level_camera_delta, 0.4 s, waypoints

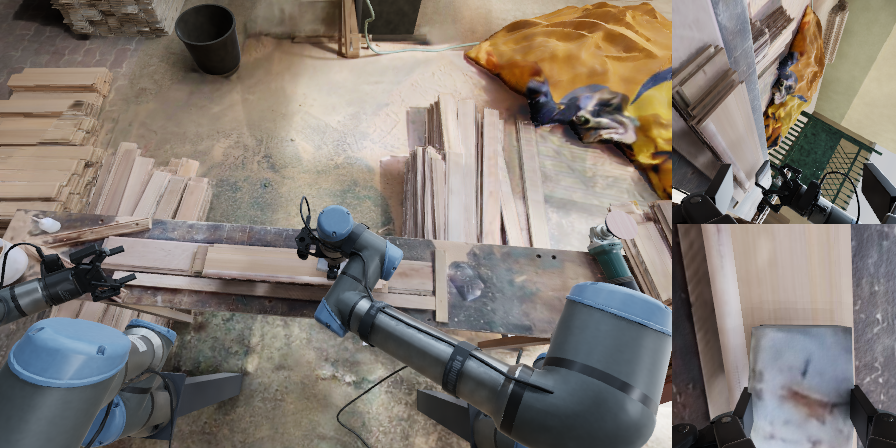R -2 922 260, 0 100 0, 14 0 99, 65. L -526 799 227, 78 36 51, 3 -84 54, 87. Camera 1013, 0 92 38, 100 0 0

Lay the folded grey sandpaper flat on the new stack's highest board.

R479502492500492500460 L500500500500500500501
